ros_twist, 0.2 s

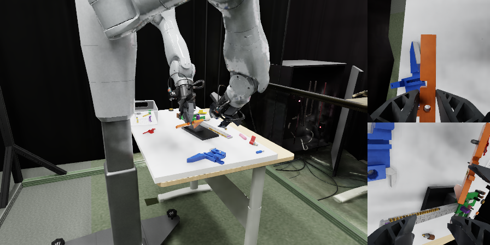R 351 -112 140, -3 70 -71, -43 63 65, 38. L 274 -22 111, -11 -63 -76, -11 77 -62, 16. Camera -75 -883 422, 33 89 -32, 94 -35 0

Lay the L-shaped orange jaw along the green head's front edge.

right_twist: {linear: {x: -0.013, y: 0.074, z: 0.001}, angular: {x: 0.77, y: -0.82, z: 0.85}}
right_gripper: {position: 0.039}
left_twist: {linear: {x: 0.013, y: 0.025, z: 0.087}, angular: {x: -1.35, y: -0.13, z: -0.22}}
left_gripper: {position: 0.000}
